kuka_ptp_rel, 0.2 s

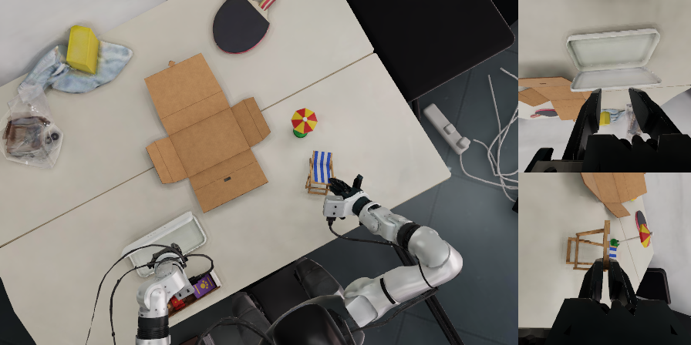R joints -23 -122 57 -35 47 -7 -17, 259 -240 113, 78 17 -60, 60 -47 64, 7. L joints -91 79 -68 1 31 -57 -58, 316 199 143, 41 6 -91, 1 100 7, 39. Camera 223 -8 1354, 12 -7 -99, -50 -87 0

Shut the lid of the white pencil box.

R: PTP_REL {A1 0.24, A2 0.81, A3 3.26, A4 7.79, A5 -10.22, A6 -13.42, A7 4.24}
R: GRIP(0.0)
L: PTP_REL {A1 -1.67, A2 -10.45, A3 1.55, A4 20.32, A5 18.59, A6 -6.97, A7 18.19}
L: GRIP(30.0)
